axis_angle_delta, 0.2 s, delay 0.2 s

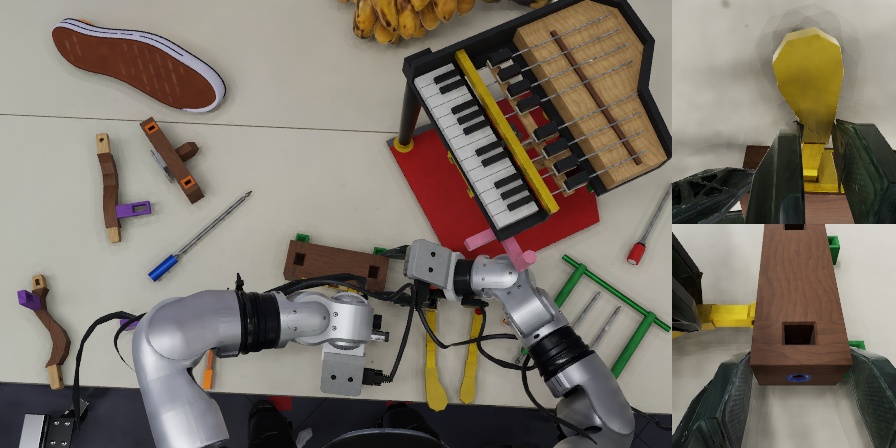R 306 -32 31, 17 86 -49, 98 -19 0, 50. L 246 19 28, 17 -2 -99, 13 99 0, 16. Camera 87 38 933, 31 0 -95, -2 -100 0

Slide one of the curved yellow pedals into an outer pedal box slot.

right position: 0.0 0.0 0.0; gripper: 0.7
left position: 1.9 -0.4 0.2; rotation: -0.86 -0.20 0.47 0.6; gripper: 0.0
